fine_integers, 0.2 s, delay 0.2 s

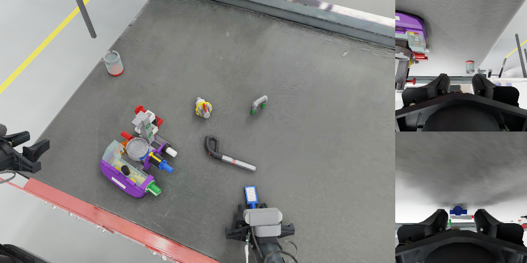R 354 -267 20, 76 35 -54, -40 91 2, 39. L 285 273 173, 81 -4 -58, 4 100 -1, 35. Camera 131 -195 760, 46 17 -87, 35 -94 0
35402,-26683,1961,-4348,21138,2594,3879,28478,27298,17299,386,21879,-294,3497

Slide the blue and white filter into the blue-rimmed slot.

35895,-26889,1935,-4470,21091,2439,3990,28475,27299,17290,386,21881,-294,3600
